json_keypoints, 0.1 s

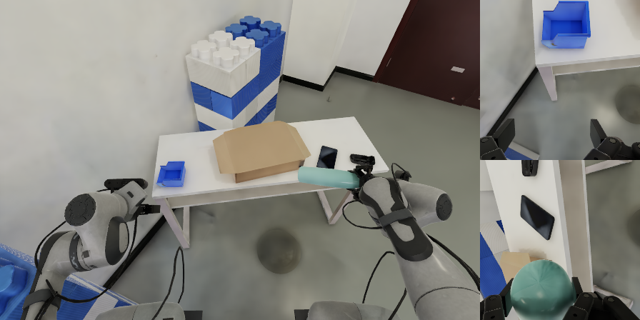R 466 -420 935, 70 23 -68, -71 5 -71, 66. L 348 366 934, 46 0 -89, 1 -100 0, 88. Camera -54 8 1706, 63 1 -78, -1 -100 -1
{"right": {"points": [382.3, -447.1, 1016.6, 496.0, -421.9, 965.0, 435.6, -418.0, 904.6]}, "left": {"points": [292.4, 365.5, 1040.4, 348.0, 311.7, 934.0, 347.3, 419.5, 933.7]}}

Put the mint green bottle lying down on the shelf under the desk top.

{"right": {"points": [369.2, -474.6, 992.3, 470.2, -455.2, 926.4, 438.1, -444.1, 896.2]}, "left": {"points": [292.4, 365.5, 1040.4, 348.0, 311.4, 934.0, 347.3, 419.8, 933.7]}}
